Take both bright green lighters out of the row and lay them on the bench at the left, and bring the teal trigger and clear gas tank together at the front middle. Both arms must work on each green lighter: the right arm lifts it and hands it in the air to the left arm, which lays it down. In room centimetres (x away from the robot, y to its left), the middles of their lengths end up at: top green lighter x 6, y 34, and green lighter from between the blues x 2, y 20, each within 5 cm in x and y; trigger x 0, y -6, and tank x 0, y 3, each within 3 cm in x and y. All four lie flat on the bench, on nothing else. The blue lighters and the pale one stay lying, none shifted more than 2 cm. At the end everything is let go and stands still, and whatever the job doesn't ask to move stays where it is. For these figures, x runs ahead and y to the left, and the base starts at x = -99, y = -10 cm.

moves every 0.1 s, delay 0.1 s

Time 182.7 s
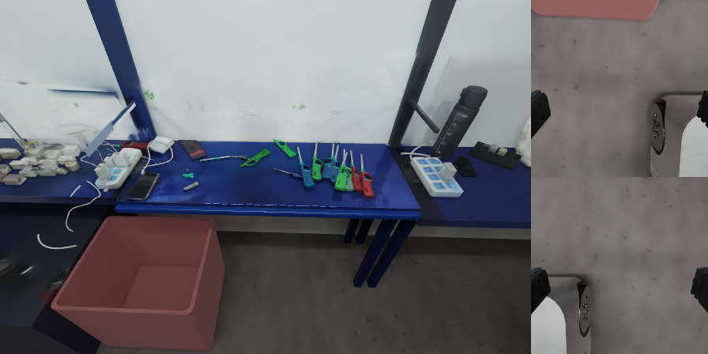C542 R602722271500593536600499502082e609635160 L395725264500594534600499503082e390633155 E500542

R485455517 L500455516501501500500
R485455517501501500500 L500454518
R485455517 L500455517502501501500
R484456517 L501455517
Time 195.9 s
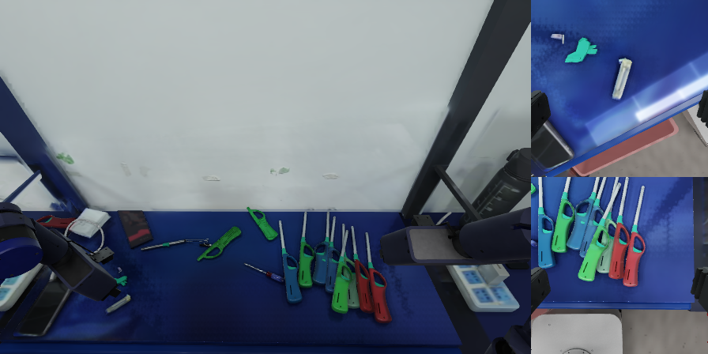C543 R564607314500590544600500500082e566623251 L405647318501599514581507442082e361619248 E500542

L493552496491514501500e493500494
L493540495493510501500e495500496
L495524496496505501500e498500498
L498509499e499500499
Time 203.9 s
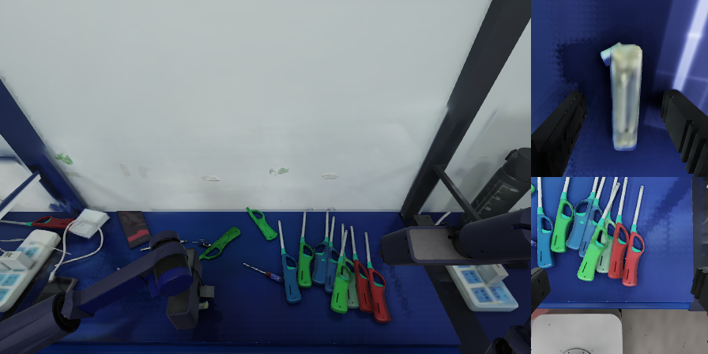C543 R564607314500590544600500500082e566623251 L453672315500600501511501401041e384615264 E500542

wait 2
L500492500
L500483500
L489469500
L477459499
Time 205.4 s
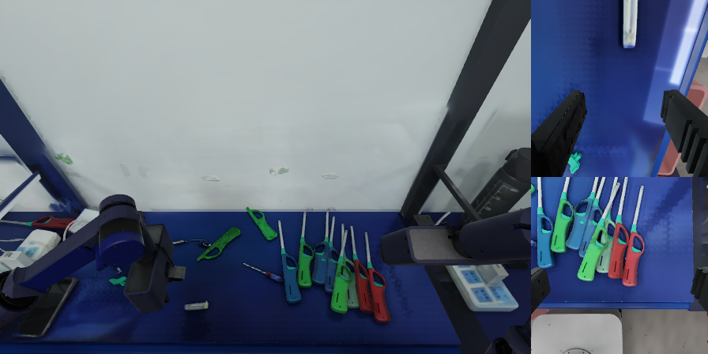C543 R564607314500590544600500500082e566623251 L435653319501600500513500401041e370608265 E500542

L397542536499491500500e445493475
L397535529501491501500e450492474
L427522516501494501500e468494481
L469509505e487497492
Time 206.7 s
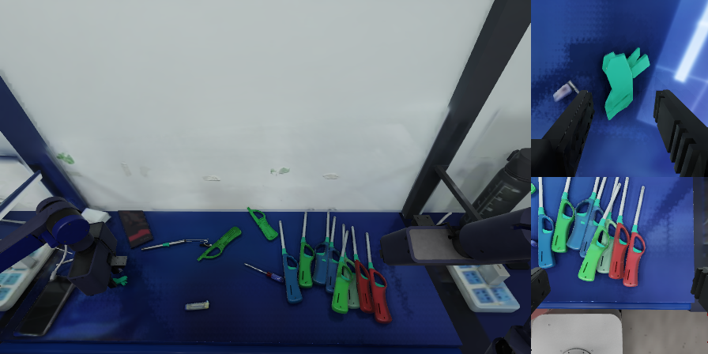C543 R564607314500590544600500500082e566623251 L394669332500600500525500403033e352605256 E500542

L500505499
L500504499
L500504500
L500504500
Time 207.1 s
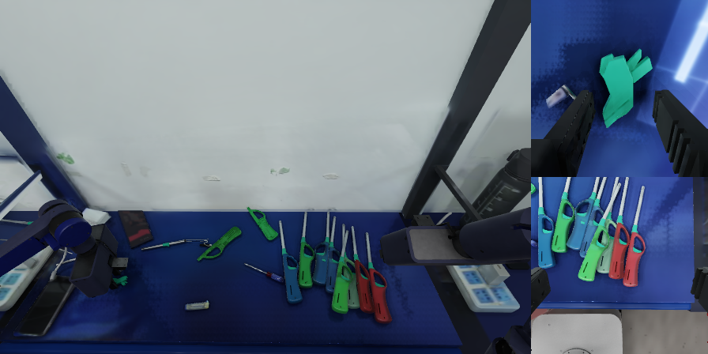C543 R564607314500590544600500500082e566623251 L394671331500600500525500403032e352606256 E500542

L501503500
L501503500
L500503500500499500500
L500503499
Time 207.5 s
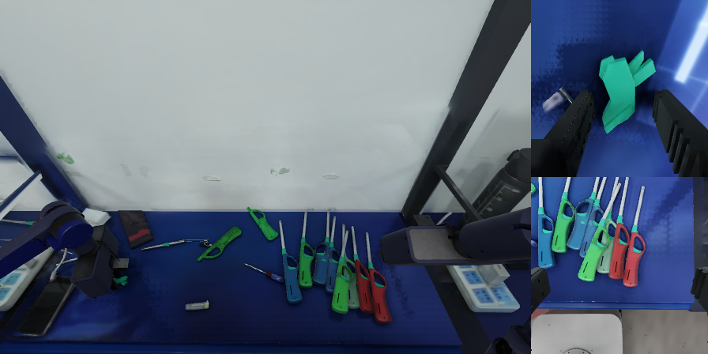C543 R564607314500590544600500500082e566623251 L394672332500600500525500403032e352606256 E500542

L501503499
L500503500
L500503500
L500503500
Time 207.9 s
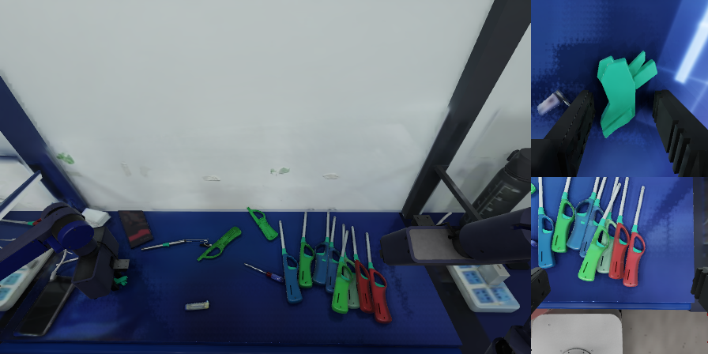C543 R564607314500590544600500500082e566623251 L394673331500600500526500403032e352607255 E500542

L500503500
L501503499
L501503499
L500500500
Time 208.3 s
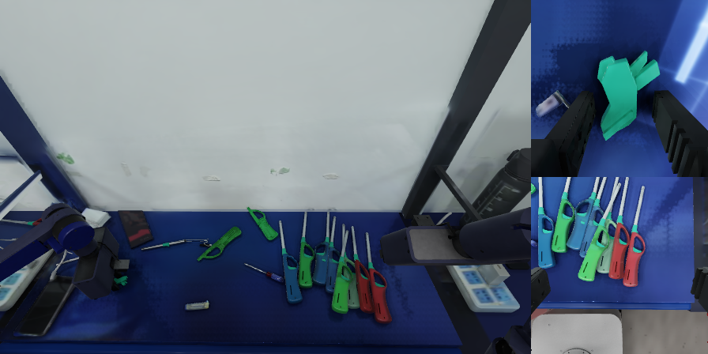C543 R564607314500590544600500500082e566623251 L394673332500600500526500403031e352607255 E500542

hold
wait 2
L500501500500500500468
L500500500500500500468
L500500499500500500482
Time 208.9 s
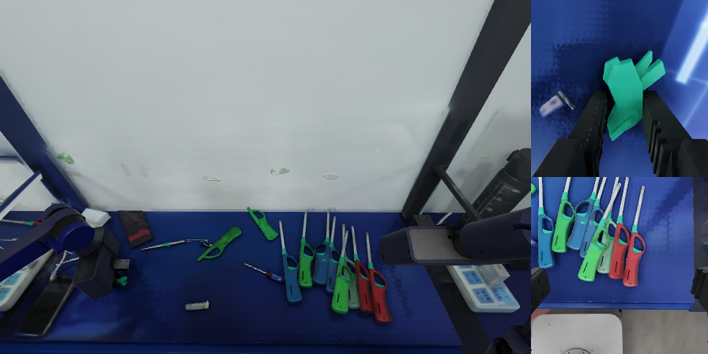C543 R564607315500590544600500500082e566623251 L394673332500600501526501403017e352607255 E500542

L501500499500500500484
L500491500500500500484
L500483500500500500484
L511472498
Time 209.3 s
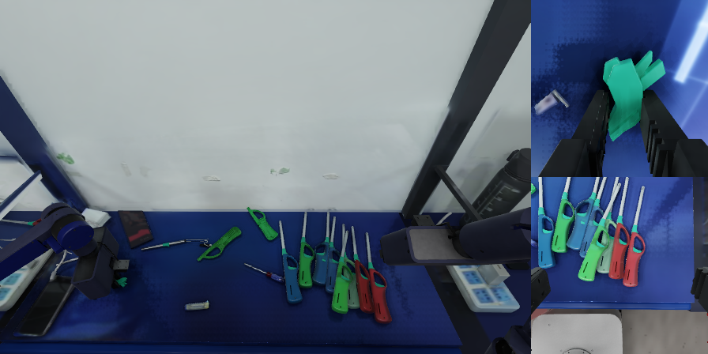C543 R564607315500590544600500500082e566623251 L394671331500600500526500403016e352606256 E500542

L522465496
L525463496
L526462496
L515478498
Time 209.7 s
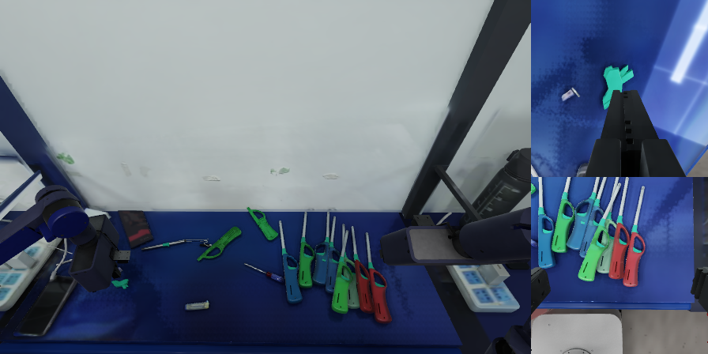C543 R564607314500590544600500500082e566623251 L402656329500600500527500404000e354604260 E500542

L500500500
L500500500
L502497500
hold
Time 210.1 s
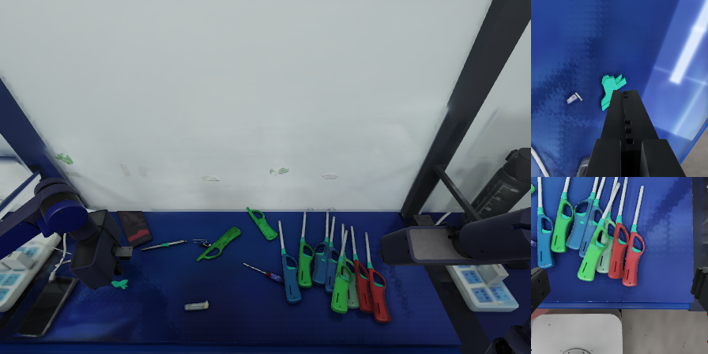C543 R564607314500590544600500500082e566623251 L404653329500600500526500403000e355603261 E500542

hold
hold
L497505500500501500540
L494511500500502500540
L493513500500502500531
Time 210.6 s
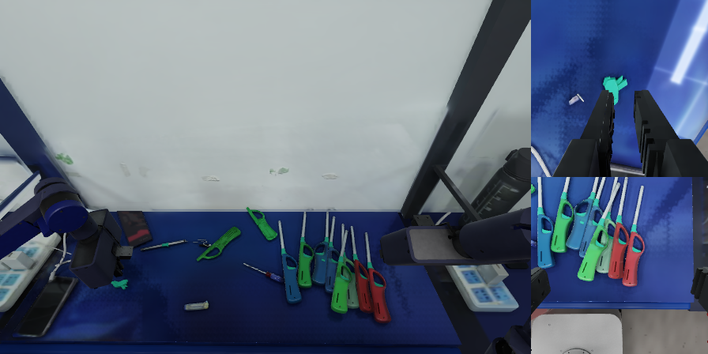C543 R564607314500590544600500500082e566623251 L404654329500600501525500403019e355603261 E500542

L493512500500501500514
L494511500500501500500
L494510500
L495509500500502500500
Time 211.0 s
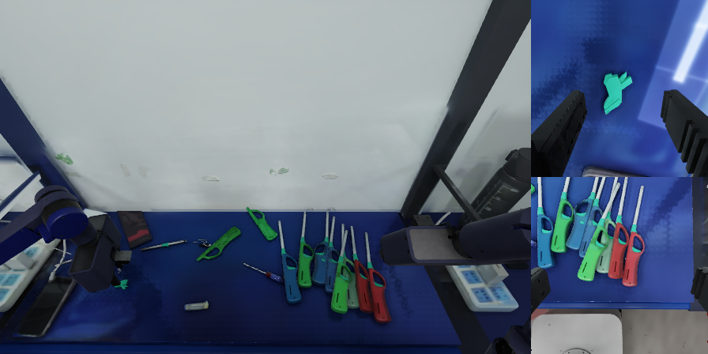C543 R564607314500590544600500500082e566623251 L402658329500600501523501403041e353604259 E500542

L496508500
L496507500
L496507500499501500500
L496507500
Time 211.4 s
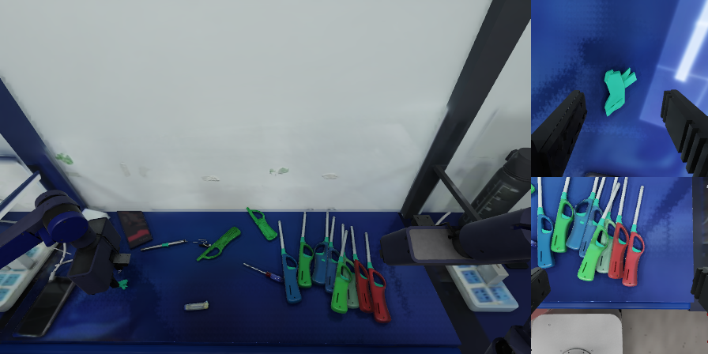C543 R564607314500590544600500500082e566623251 L400661329500600501521501402041e352605258 E500542

L497506500
L497505500500501500500
L498504500
L498504500
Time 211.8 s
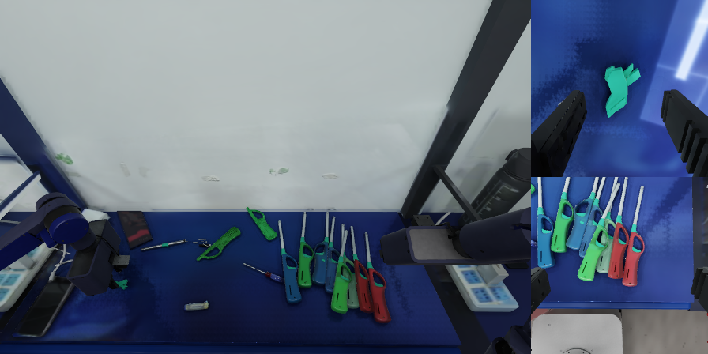C543 R564607314500590544600500500082e566623251 L399663330500600500520500402041e352605257 E500542

L498504500
L498504500
L498504500500501500500
L498503500
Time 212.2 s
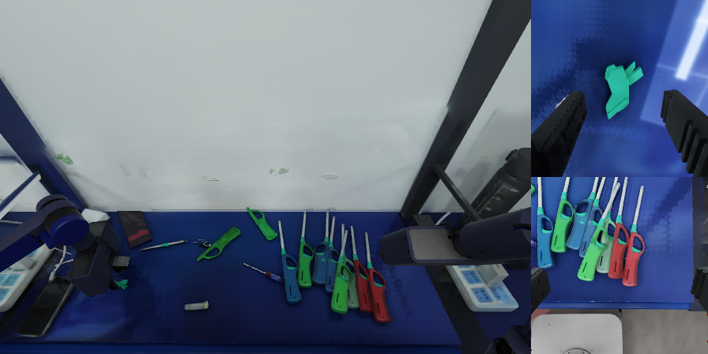C543 R564607314500590544600500500082e566623251 L398665330500600500519500402041e352605257 E500542

L499503500
L499503500
L499503499
L499502499
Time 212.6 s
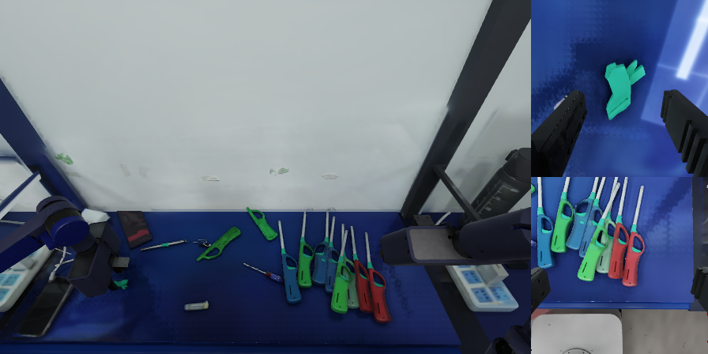C543 R564607314500590544600500500082e566623251 L397666330500600500519500402041e352605256 E500542

L498503500500501500500
L498503500
L499503500
L499503500
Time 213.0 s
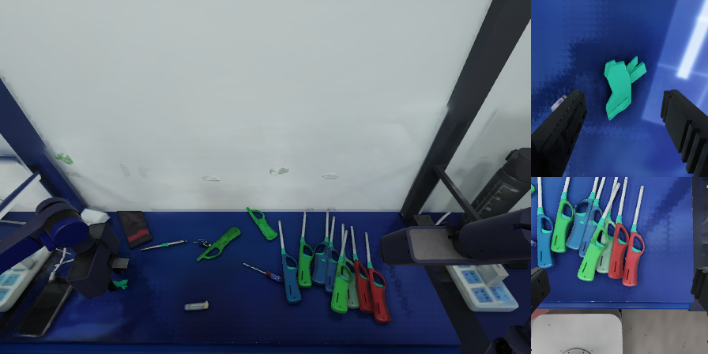C543 R564607314500590544600500500082e566623251 L397667330500600500518500402041e351605256 E500542

L499503500
L499502500
hold
hold
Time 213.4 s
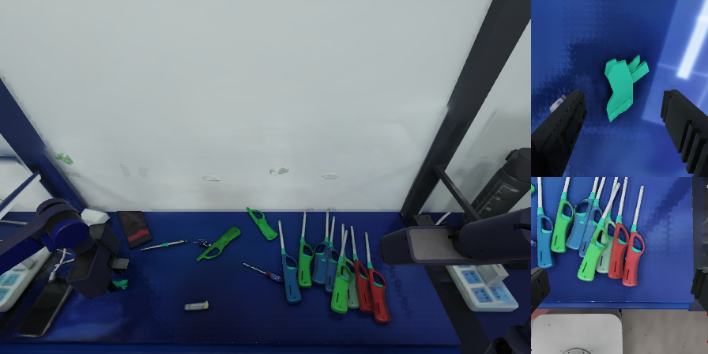C543 R564607314500590544600500500082e566623251 L396667330500600500518500402041e351606256 E500542

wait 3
L498504499
L497506498
L497505498
L497505499
L498504499
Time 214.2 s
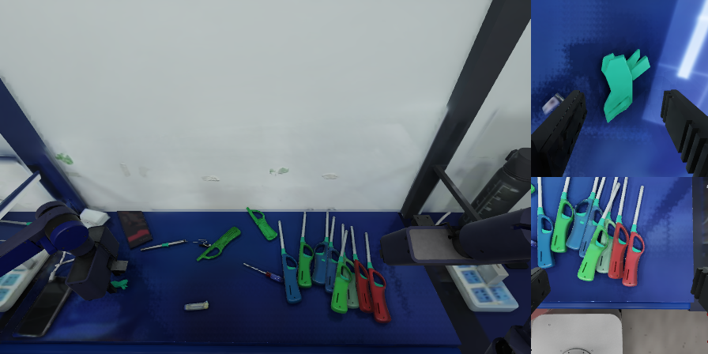C543 R564607314500590544600500500082e566623251 L395669329501600500518500402041e351606255 E500542

L499504499
L500504500
L500504500
L500504499
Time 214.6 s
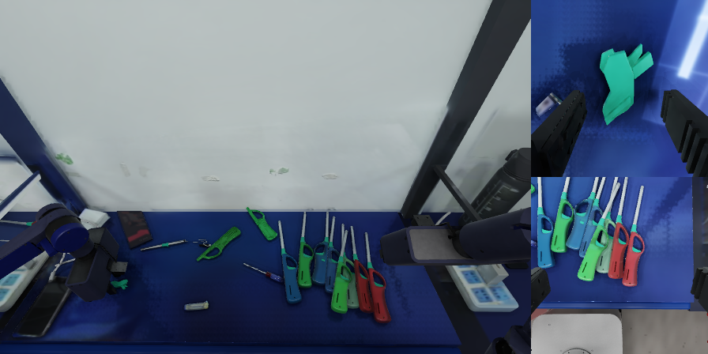C543 R564607315500590544600500500082e566623251 L394671329500600500518500402041e350606254 E500542

L500504499
L500503500
L500503500
L500503500
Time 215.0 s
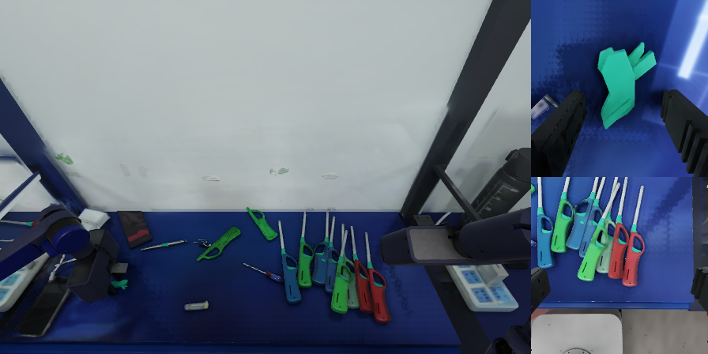C543 R564607315500590544600500500082e566623251 L394672329500600500518500402041e350607254 E500542

L500503500
L501503499
L501503499
L500503500
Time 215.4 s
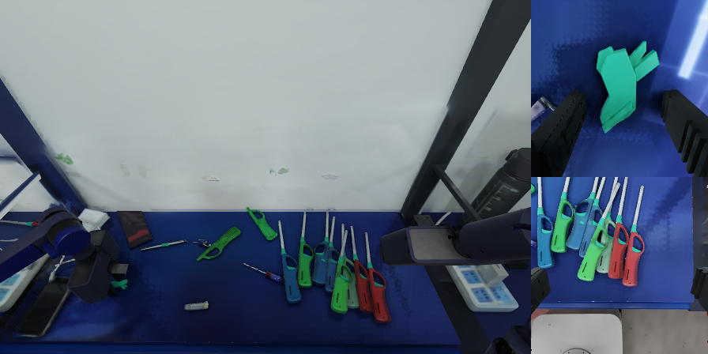C543 R564607315500590544600500500082e566623251 L394673329500600500518500402041e351607254 E500542

L500503500
L500503500
L500500500
L500500500
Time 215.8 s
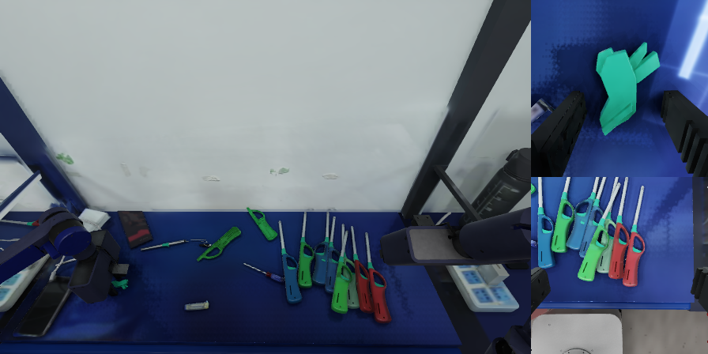C543 R564607315500590544600500500082e566623251 L394673329501600501518500402041e351607254 E500542

hold
hold
L500500499500500500460
L500498500500500500460
L500499500500500500472
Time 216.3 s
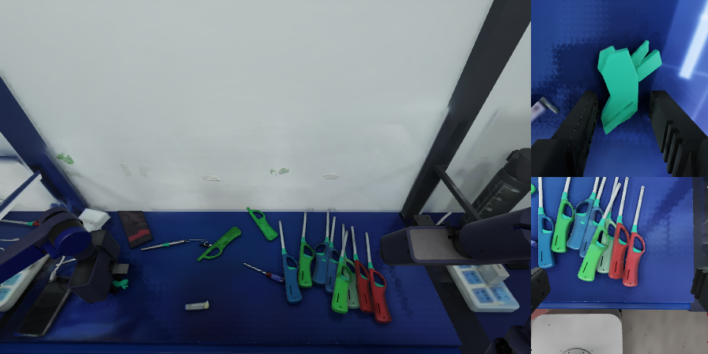C542 R564607315500590544600500500082e566623251 L394673329500600501518501402022e351607254 E500542

L500501499500500500484
L500501499500500500484
L500500500500500500484
hold
L500492500
L500483500
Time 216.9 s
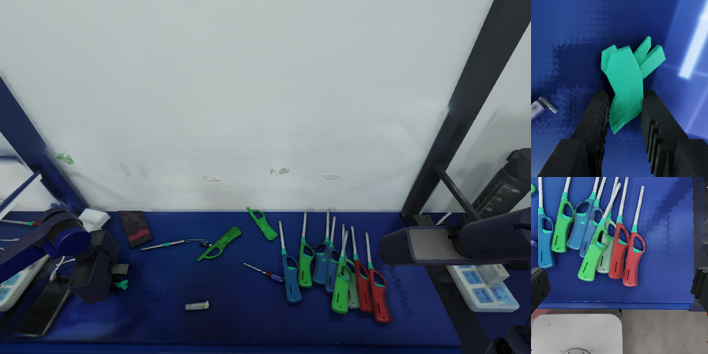C542 R564607315500590544600500500082e566623251 L394673329500600501518500402016e351607254 E500542

L511472498
L522464496
L526462496
L526462496
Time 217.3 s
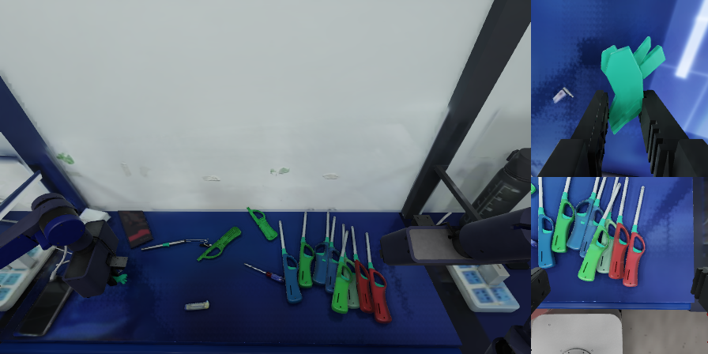C543 R564607315500590544600500500082e566623251 L400660328500600500518500402016e351604257 E500542

L515479498
L504496500
hold
hold
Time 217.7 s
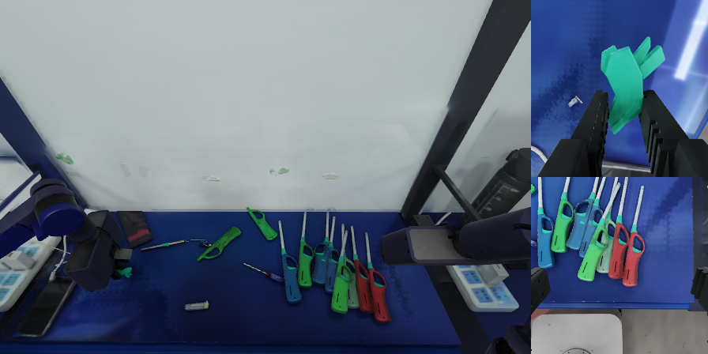C543 R564607315500590544600500500082e566623251 L405652327500600501518501402016e355603261 E500542

hold
L515506500499501500490e510503505
L554517498498505500490e534509516
L598527492498509499490e562514524
L626529483499512499490e581514524
L630523474500513500490e587510519
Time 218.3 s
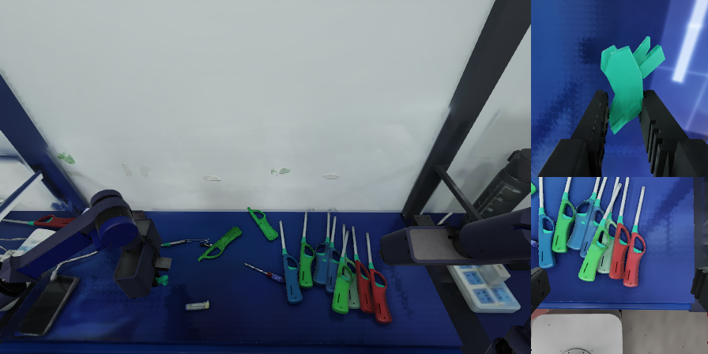C542 R564607314500590544600500500082e566623251 L434660325500600498509498400016e372606268 E500542

L611514471501512500490e577505511
L571506478502508499490e549502504
L528501490501503499490e519501501
L504501498
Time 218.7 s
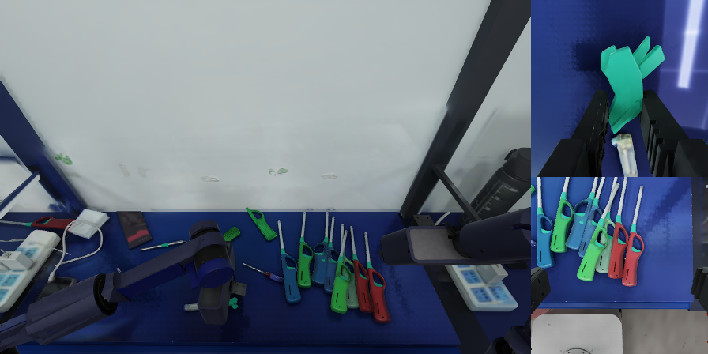C542 R564607314500590544600500500082e566623251 L473665315501600500495500400016e399608272 E500542

hold
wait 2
L500503500
L500506500
L500506500
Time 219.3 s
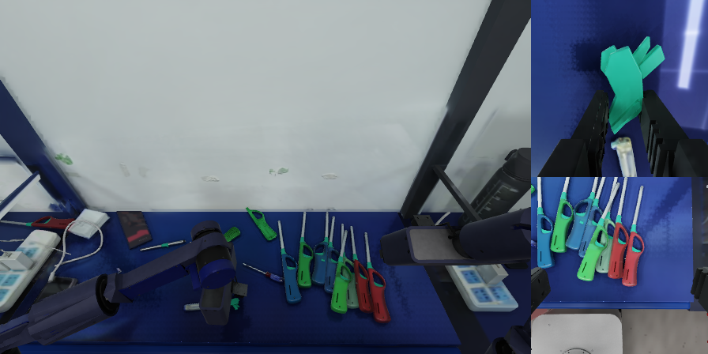C542 R564607314500590544600500500082e566623251 L474666315501600500495500400016e399609272 E500542

L500505500
L500505499
L500505499
L500505500
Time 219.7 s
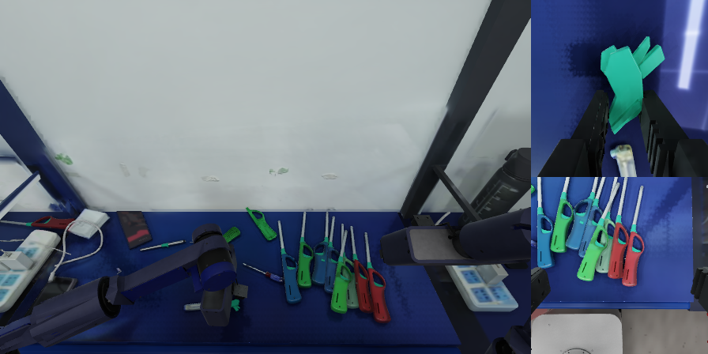C542 R564607314500590544600500500082e566623251 L474668315501600500496500400016e399609272 E500542

L500504500
L500504500
L500504500
L499503499
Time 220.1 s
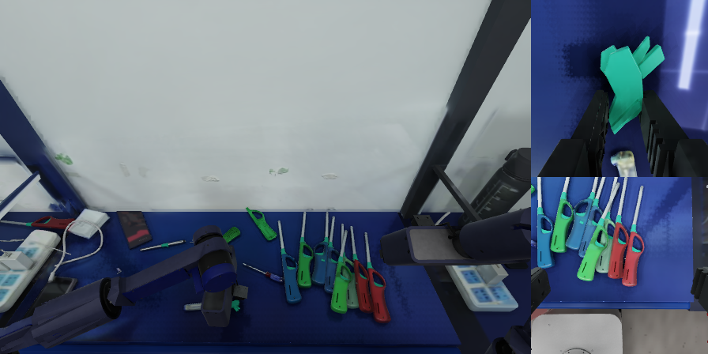C542 R564607314500590544600500500082e566623251 L474669316501600500496500400016e399610271 E500542

L500503499
L500503500
L500503500
L500503500500500501490
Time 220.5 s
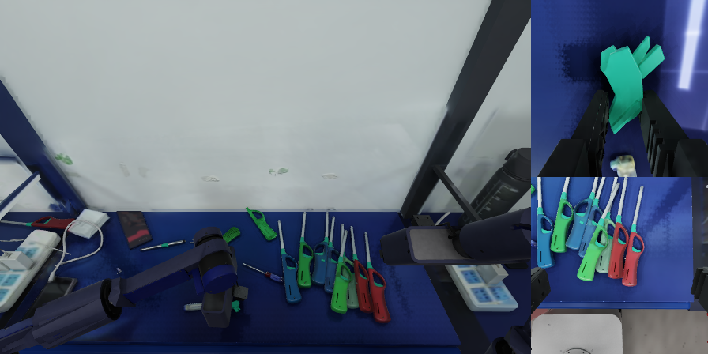C542 R564607314500590544600500500082e566623251 L474670316501600500496500400016e399610271 E500542

L500503500
L500503499
L499503499
L500503500
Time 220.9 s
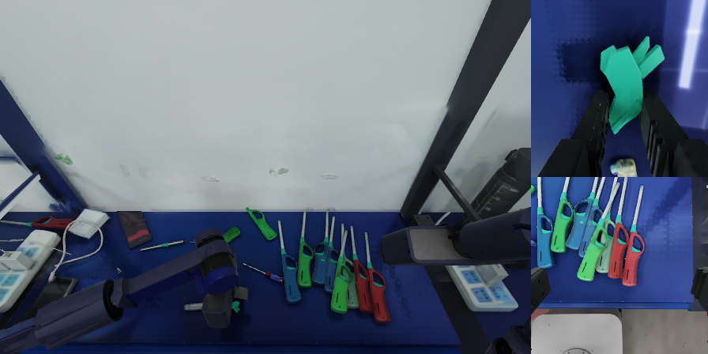C542 R564607314500590544600500500082e566623251 L473671316500600500496500400016e400610271 E500542

L500503500
hold
hold
hold
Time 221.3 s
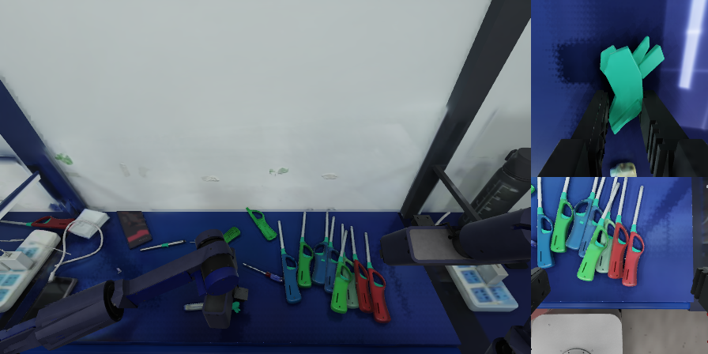C542 R564607314500590544600500500082e566623251 L473672316500600500496500400016e400610271 E500542

hold
L500500500500500500526
L500500500500500500526
L500501499500500500518
hold
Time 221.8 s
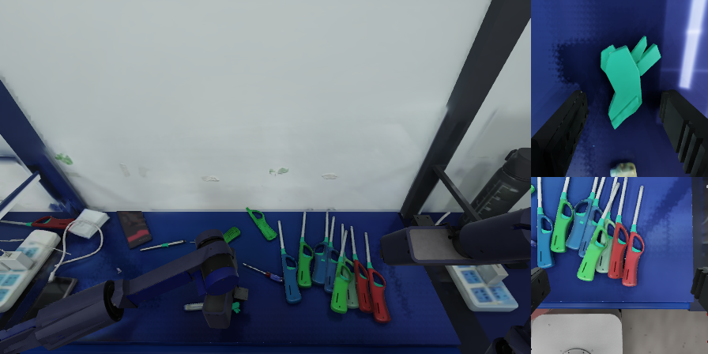C542 R564607314500590544600500500082e566623251 L473672316500600500496500400040e400610271 E500542

hold
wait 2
L500492500
L500483500
L500466500
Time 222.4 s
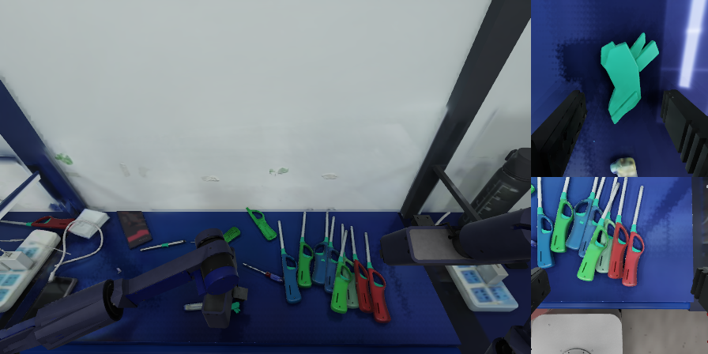C542 R564607314500590544600500500082e566623251 L473670316499600500496500400041e400609271 E500542

L500452500
L500471501
L500494501
hold
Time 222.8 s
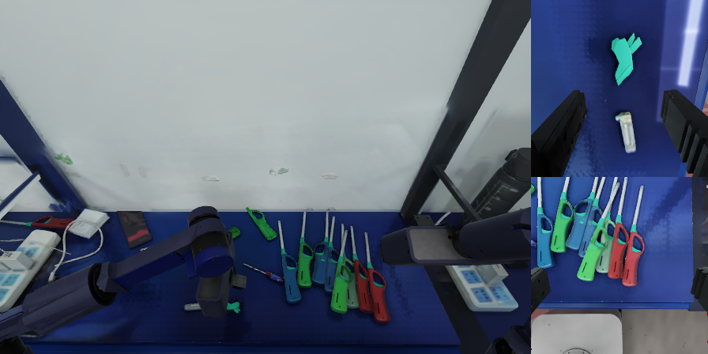C543 R564607314500590544600500500082e566623251 L473656316500600501495501400041e399605275 E500542

hold
L499497499498502496500e493501499
L497488500493505485500e476504497
L493473503491508474500e460506493
L489459508495509468500e452506489
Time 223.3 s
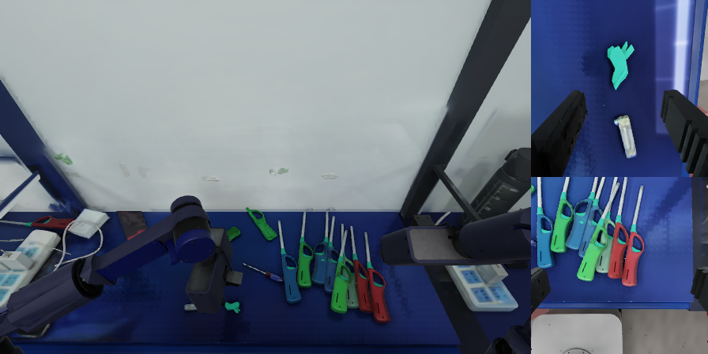C543 R564607314500590544600500500082e566623251 L473652316516599493489495401041e393606274 E500542

L487454511499507470500e455504488
L488467509501503481500e471502491
L494487504501500493500e489501496
L498499500
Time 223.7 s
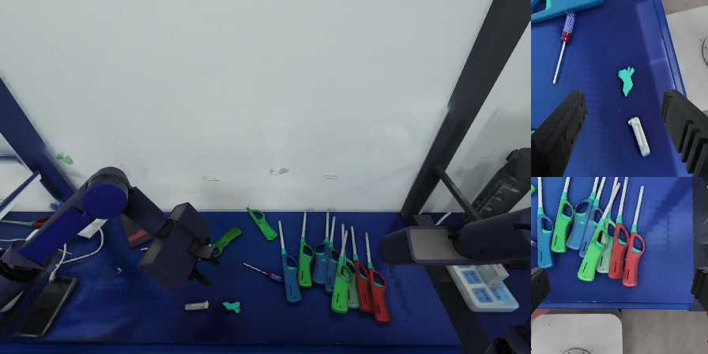C543 R564607315500590544600500500082e566623251 L468636320549587490479500402041e378607270 E500542

L500501500
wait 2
R499500501e501501500
R496501505501500500500e504501501
R491502509e509502502
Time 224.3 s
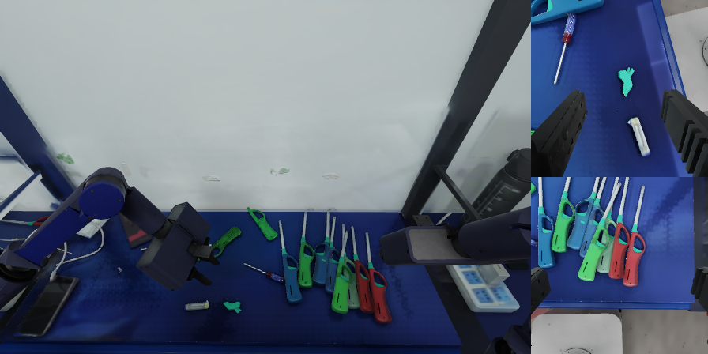C543 R564607315500590544600500500082e567623251 L468636320549587489479500402041e378608270 E500542

R487503512502500500500e513502505
R483505515e518503506
R479509516502500500500e521502508
R477512516e524502508
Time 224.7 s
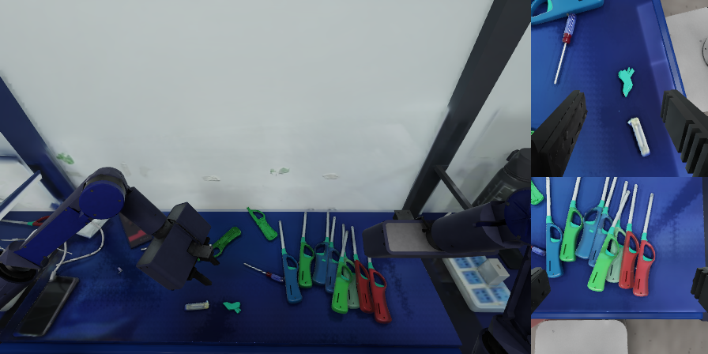C543 R557609320500589546600500499082e573623254 L468636320549587490479500402041e378608270 E500542

R476518515500500500500e526501509
R477523512499501501500e528500509
R479529509498503501500e530499509
R482534506497504501500e531498509
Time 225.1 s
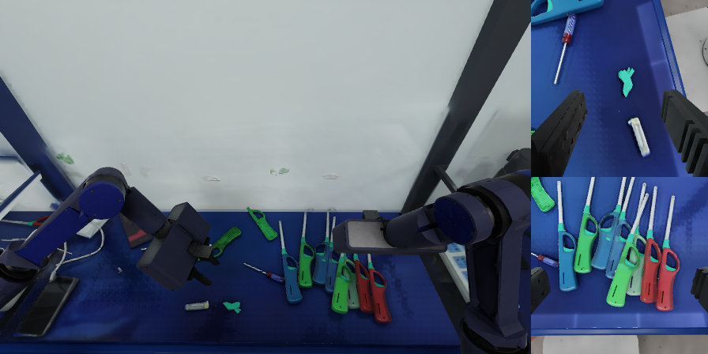C543 R545619326500589546600503496082e586623258 L468636320549587490479500402041e378608270 E500542

R486539502495505501500e531497509
R492543499494506501500e531495509
R498544497493508500500e531494508
R503544495493509500500e528493508
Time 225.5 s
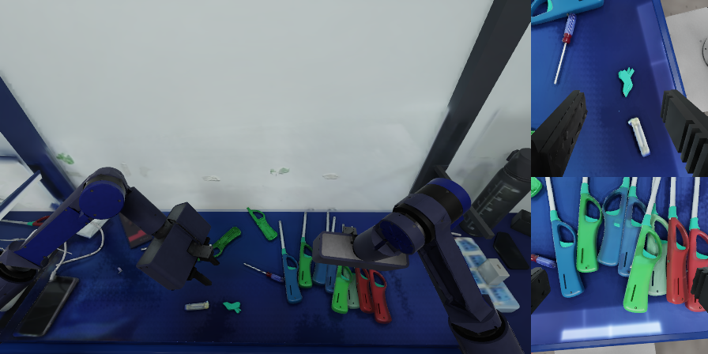C542 R541635326501592539599504487082e597622261 L468636320549587490479500402041e378608270 E500542

R507542494493509500500e527494506
R511539493493510499500e524493505
R513534493494509499500e521494504
R512528494495508499500e517495503
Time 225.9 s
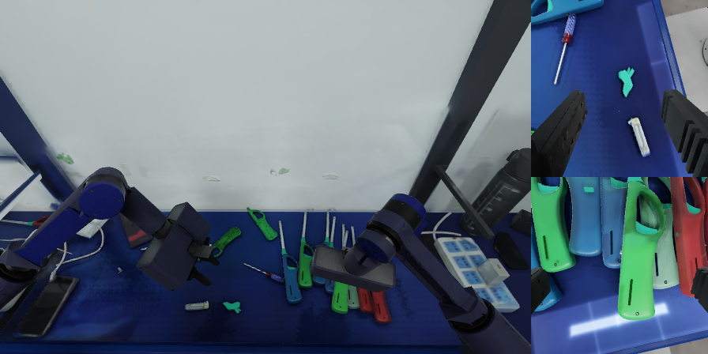C542 R544652324507595529596502472082e608619264 L468636320549587490479500402041e378608270 E500542

R510520496497506499500e512496502
R506511498498503500500e507498501
R503505499e503499500
hold
